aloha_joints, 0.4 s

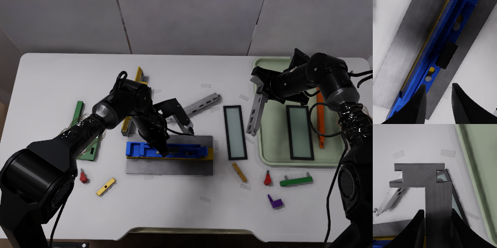R joints 4 109 -87 22 56 15, 434 -210 169, 25 33 -91, -31 -86 -40, 21. L joints -30 114 -83 -14 65 37, 305 71 114, -15 -19 -97, -85 -47 22, 23. Camera 32 2 929, 37 0 -93, 2 -100 1
[-0.525, 1.994, -1.447, -0.252, 1.137, 0.639, 0.23, 0.072, 1.911, -1.510, 0.376, 0.976, 0.269, 0.21]

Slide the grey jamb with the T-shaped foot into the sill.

[-0.454, 1.947, -1.387, -0.440, 1.124, 0.464, 0.23, 0.096, 1.833, -1.435, 0.697, 1.010, 0.362, 0.00]
